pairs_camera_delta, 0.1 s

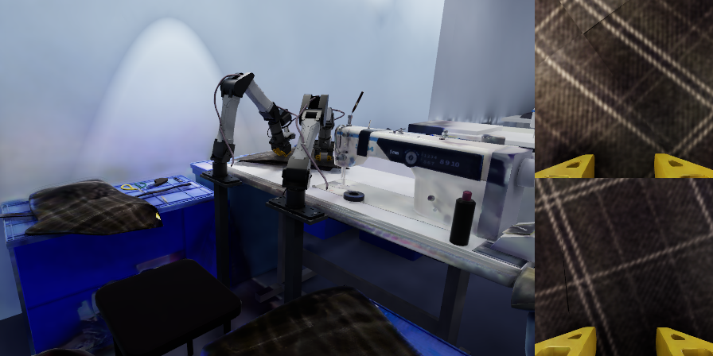R 272 -94 1641, 8 72 69, 97 9 -21, 30. L 81 -121 1723, 27 77 58, 75 20 -63, 29. Camera 410, 1 -96 -28

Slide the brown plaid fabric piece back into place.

R: position x=+7 y=+13 z=+0 rotation rx=-1.4 ry=+1.6 rz=-0.3 grip=-1 | L: position x=+6 y=+5 z=-9 rotation rx=-0.4 ry=+1.6 rz=-0.6 grip=+1
